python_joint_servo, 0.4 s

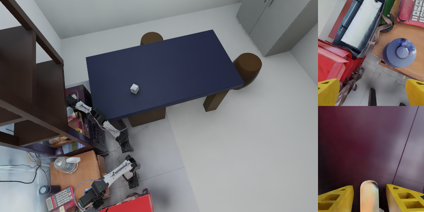R joints -50 123 104 -40 10 15, 325 -581 128, 21 -50 -84, -93 -38 -1, 36. L joints 25 70 92 -81 0 0, 232 258 319, 46 22 -86, 43 -90 0, 70. Camera -202 286 1568, -12 -40 -91, -96 29 0
right.servo_j([-0.868, 2.141, 1.820, -0.700, 0.166, 0.264])
right.gripper.move(0.036)
left.servo_j([0.438, 1.219, 1.602, -1.422, 0.003, -0.003])
left.gripper.move(0.070)

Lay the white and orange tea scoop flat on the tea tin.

right.servo_j([-0.871, 2.141, 1.813, -0.699, 0.169, 0.258])
right.gripper.move(0.021)
left.gripper.move(0.071)
